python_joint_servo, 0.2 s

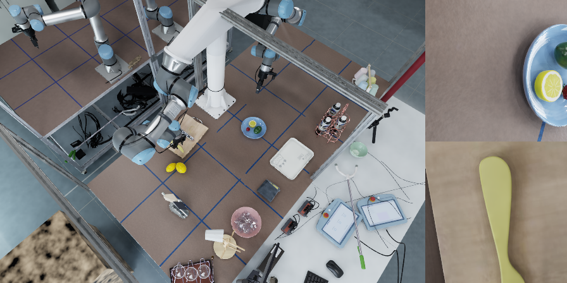R joints -12 -132 122 -37 81 282, 86 -519 55, 0 0 -100, 9 100 0, 48. L joints -16 -86 -126 -135 -94 -103, 254 204 182, 18 -51 -84, 29 -79 54, 51. Camera 901 -1022 1939, -31 33 -89, 74 68 0
right.servo_j([-0.211, -2.297, 2.137, -0.640, 1.407, 4.927])
right.gripper.move(0.048)
left.servo_j([-0.276, -1.500, -2.206, -2.360, -1.643, -1.796])
left.gripper.move(0.051)

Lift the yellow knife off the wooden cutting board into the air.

right.servo_j([-0.202, -2.256, 2.098, -0.638, 1.414, 4.925])
left.gripper.move(0.050)
